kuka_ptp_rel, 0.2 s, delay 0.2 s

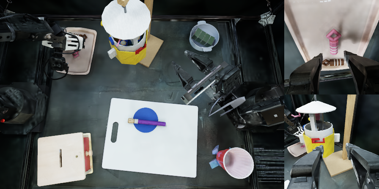R joints 18 -12 52 77 -75 -49, 95 -115 269, 77 64 -1, 64 -77 2, 40. L joints 48 0 45 16 33 131, 263 277 44, 26 -2 -97, 11 99 0, 39. Camera -117 2 721, 24 -2 -97, -1 -100 1

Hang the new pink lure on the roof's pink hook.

R: GRIP(40.4)
L: PTP_REL {A1 0.28, A2 1.48, A3 0.00, A4 0.73, A5 -1.47, A6 -0.58}
L: GRIP(40.4)
